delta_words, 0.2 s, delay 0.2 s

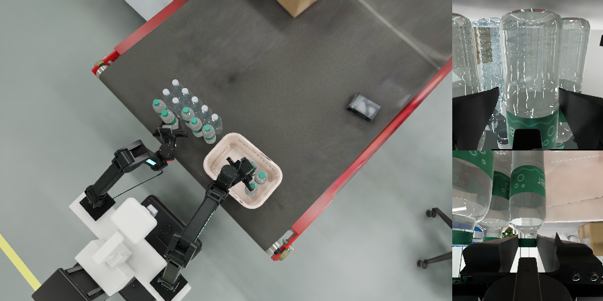R 111 1289 228, 70 51 50, -58 1 81, 27. L -267 1409 479, 3 3 100, -100 3 3, 68. Camera 1488, 0 97 23, 100 0 0

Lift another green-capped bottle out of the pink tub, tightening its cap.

R left 11 up 33 away 2 ccw 2 close 27 L left 1 up 32 near 10 tipnear 1 tipleft 1 open 1
